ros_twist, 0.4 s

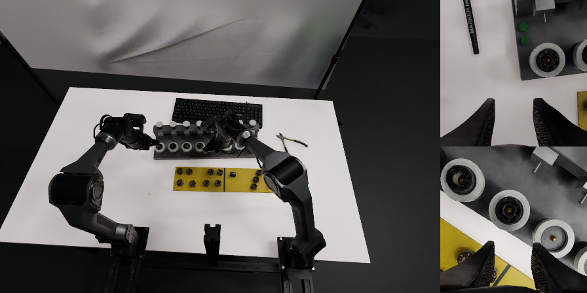R 376 -1 111, 19 14 -97, 59 -81 0, 33. L 339 301 139, 25 -1 -97, -4 -100 0, 33. Camera -131 -20 983, 50 1 -86, 6 -100 2

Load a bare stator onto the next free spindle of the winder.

right_twist: {linear: {x: -0.076, y: -0.085, z: -0.026}, angular: {x: -0.01, y: -0.01, z: -0.19}}
right_gripper: {position: 0.033}
left_twist: {linear: {x: 0.000, y: 0.000, z: 0.000}, angular: {x: 0.00, y: 0.00, z: 0.00}}
left_gripper: {position: 0.033}
